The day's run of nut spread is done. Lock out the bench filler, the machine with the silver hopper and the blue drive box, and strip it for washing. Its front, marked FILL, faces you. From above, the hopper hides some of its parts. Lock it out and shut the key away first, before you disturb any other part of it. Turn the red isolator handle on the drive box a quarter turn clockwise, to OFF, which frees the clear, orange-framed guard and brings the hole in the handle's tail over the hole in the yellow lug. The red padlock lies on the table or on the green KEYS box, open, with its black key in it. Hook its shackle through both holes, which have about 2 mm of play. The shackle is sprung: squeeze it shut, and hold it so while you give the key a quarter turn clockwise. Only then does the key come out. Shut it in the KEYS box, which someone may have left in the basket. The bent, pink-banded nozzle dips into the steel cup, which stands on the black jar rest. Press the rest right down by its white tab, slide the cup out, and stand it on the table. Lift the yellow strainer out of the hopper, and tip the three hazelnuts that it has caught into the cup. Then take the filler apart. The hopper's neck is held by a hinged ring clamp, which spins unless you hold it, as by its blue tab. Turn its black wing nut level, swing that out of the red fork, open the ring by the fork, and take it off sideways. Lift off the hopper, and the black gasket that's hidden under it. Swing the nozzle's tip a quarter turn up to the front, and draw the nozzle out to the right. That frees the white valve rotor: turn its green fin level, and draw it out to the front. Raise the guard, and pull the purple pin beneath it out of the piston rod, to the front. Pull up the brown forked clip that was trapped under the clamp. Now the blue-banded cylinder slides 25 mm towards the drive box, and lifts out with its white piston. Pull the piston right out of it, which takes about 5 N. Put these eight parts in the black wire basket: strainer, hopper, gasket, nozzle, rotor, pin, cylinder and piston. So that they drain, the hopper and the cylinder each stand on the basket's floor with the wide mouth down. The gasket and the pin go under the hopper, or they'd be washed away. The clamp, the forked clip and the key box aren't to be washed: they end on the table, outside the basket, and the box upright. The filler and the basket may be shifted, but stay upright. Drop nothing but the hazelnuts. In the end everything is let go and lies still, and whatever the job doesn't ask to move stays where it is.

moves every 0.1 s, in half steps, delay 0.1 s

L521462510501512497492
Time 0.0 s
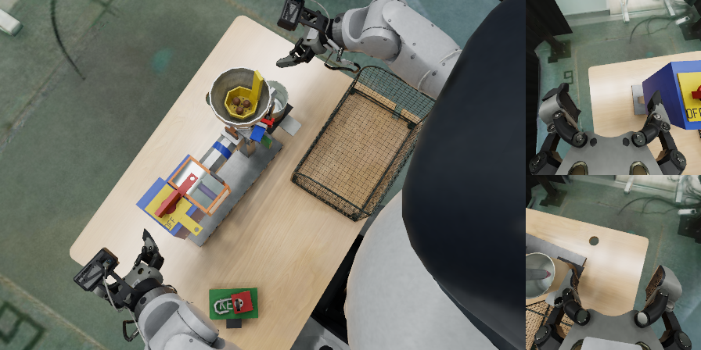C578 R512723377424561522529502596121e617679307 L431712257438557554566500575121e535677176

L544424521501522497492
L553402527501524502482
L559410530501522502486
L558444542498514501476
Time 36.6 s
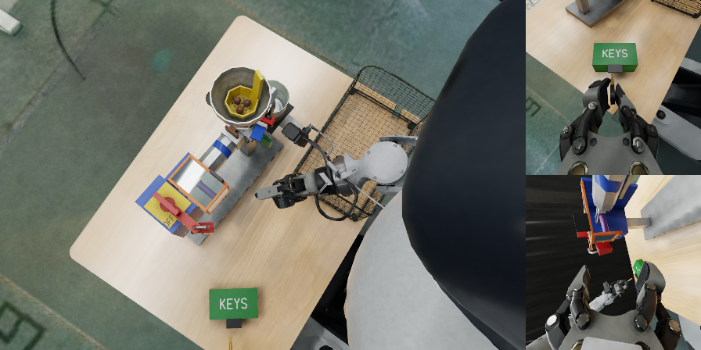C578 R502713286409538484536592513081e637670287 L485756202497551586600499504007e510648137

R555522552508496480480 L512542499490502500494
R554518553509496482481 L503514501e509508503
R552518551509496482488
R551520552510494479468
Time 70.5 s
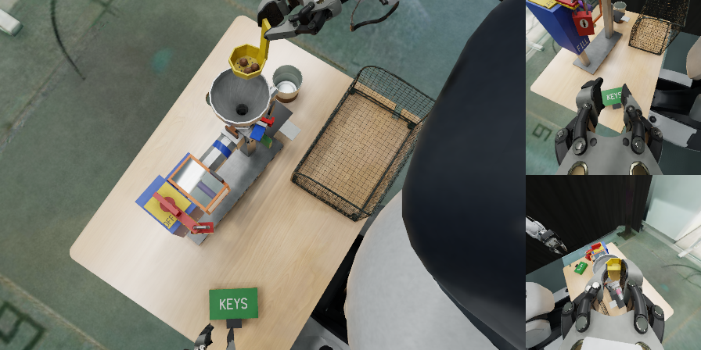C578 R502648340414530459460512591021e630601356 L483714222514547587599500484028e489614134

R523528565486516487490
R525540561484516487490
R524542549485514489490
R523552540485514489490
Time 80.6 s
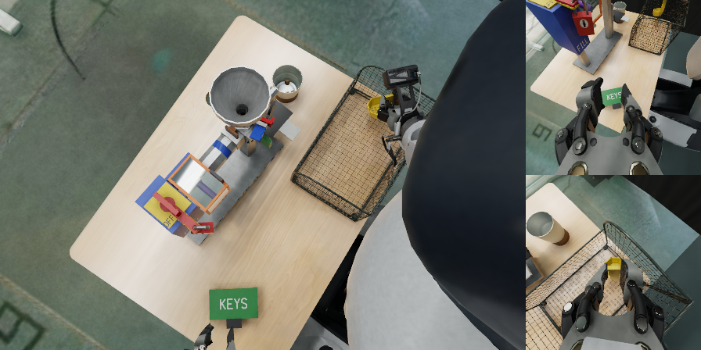C578 R576740349484565574598500522021e644651330 L483714222514547587599500484028e489614134

R498520501
R500514500
R498512501
R499516498
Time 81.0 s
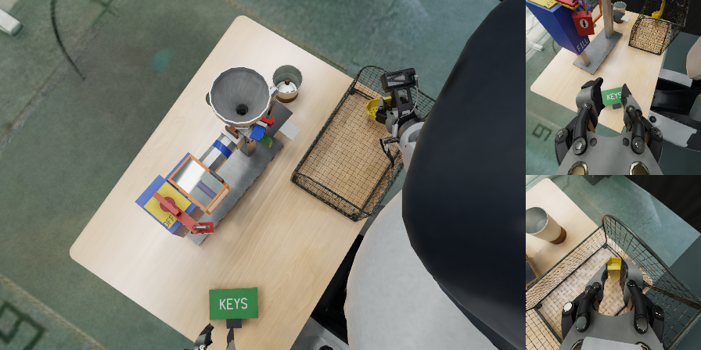C578 R576743349484565574598500522021e642653329 L483714222514547587599500484028e489614134

R499516498
R499516498
R497512499
R497506499502500499518
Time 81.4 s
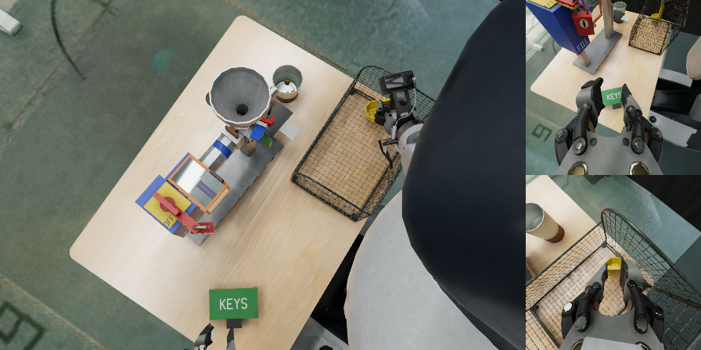C578 R576746349484565574598500522021e642655328 L483714222514547587599500484028e489614134

R497502499502500499518
R500500500501500502515
Re496498508
hold
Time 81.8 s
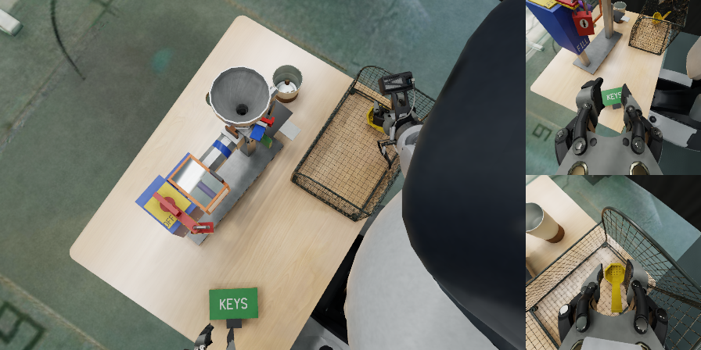C578 R576746349484565575598500521037e641655328 L483714222514547587599500484028e489614134

hold
hold
hold
hold
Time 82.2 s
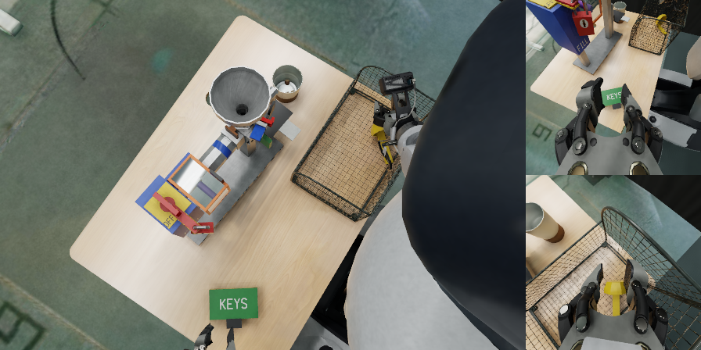C578 R576746349483564575598500522037e641655329 L483714222514547587599500484028e489614134

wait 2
R497476499 L507494527499504503500
R497452499498498501500 L514488556497508507500
R494438499 L517480578498510508500
R499460498 L511484551501506504500
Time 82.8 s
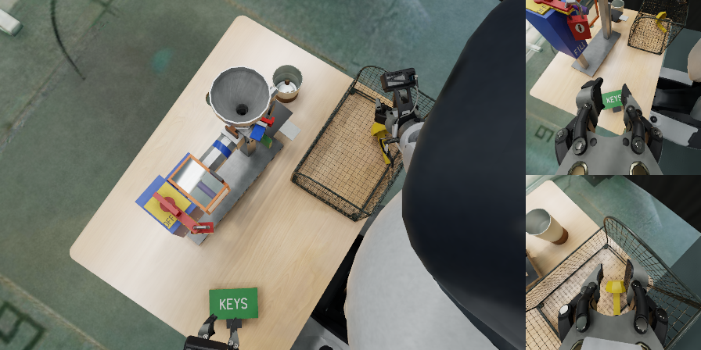C578 R576740349483565574598501522037e642652331 L485713228516549585598502481028e488615134

R484476494493496507500 L510482549502506503500
R474482491487492514500 L514484559498508504500
R467474494487490516500 L519474577499510506500
R481482496492494510500 L512480550499506503500
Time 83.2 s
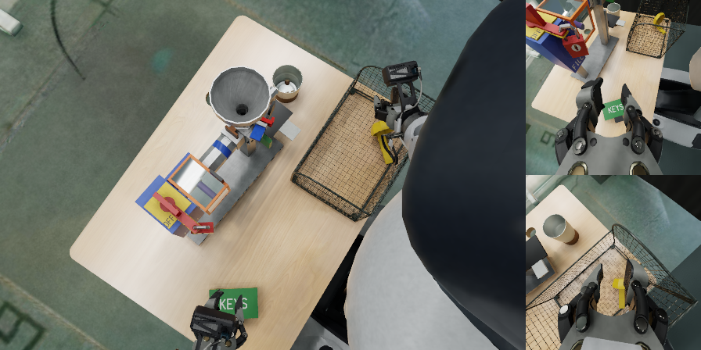C578 R572735348476568570597508525037e643647335 L488711239519551584597505476028e486617136

R477484494491494511500 L511480548501504502500
R469486490487492516500 L515482557498506501500
R463478492486490519500 L521472576500508500500
R478486496491494511500 L511478548
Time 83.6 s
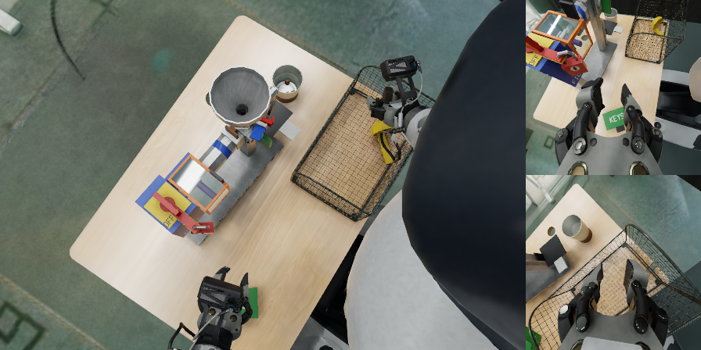C578 R566732346466570563594521528037e642641340 L491708250521553582596505472028e484621139

R478486496491492511500 L510478546500504500500
R470484492487492516500 L514480556497504499500
R464478491485490517500 L521468576502506499500
R478486493492492510500 L511478548
